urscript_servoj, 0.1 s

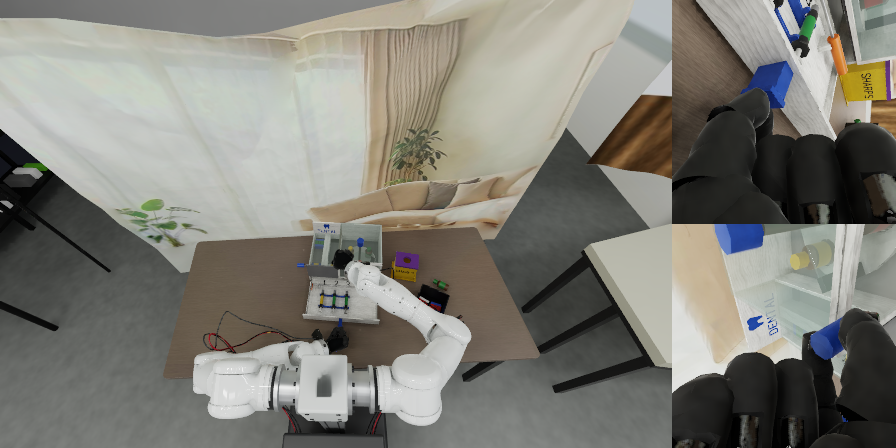R joints -46 -52 31 -104 -89 -18 28, 526 -53 220, 29 -11 -95, -80 -57 -18, 16, tips -18 -139 194, 0 -156 179, -18 -126 102, 0 -129 94, 5 -127 81. L joints 71 -51 -6 -105 149 -7 -13, 295 -19 27, 70 13 -71, 19 -98 1, 0, tips -6 158 181, -3 152 175, -16 121 101, -5 122 92, 9 124 83. Camera -127 -53 1317, 62 3 -78, 1 -100 -3
servoj([-0.8104, -0.9103, 0.5359, -1.8147, -1.5577, -0.3068, 0.4851]) # right
rq_move(211) # right
set_thumb([-0.018, -0.139, 0.194]) # right
set_index([0.000, -0.156, 0.179]) # right
set_middle([-0.018, -0.126, 0.102]) # right
set_ring([0.000, -0.129, 0.094]) # right
set_little([0.005, -0.127, 0.081]) # right
servoj([1.2431, -0.8880, -0.1035, -1.8342, 2.6083, -0.1166, -0.2227]) # left
rq_move(255) # left
set_thumb([-0.006, 0.158, 0.181]) # left
set_index([-0.003, 0.152, 0.175]) # left
set_middle([-0.016, 0.121, 0.101]) # left
set_ring([-0.005, 0.122, 0.092]) # left
set_little([0.009, 0.124, 0.083]) # left

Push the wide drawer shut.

rq_move(255) # right
set_thumb([-0.019, -0.140, 0.194]) # right
servoj([1.2112, -0.9095, -0.1234, -1.7924, 2.5814, -0.1197, -0.1873]) # left
set_index([-0.003, 0.152, 0.176]) # left
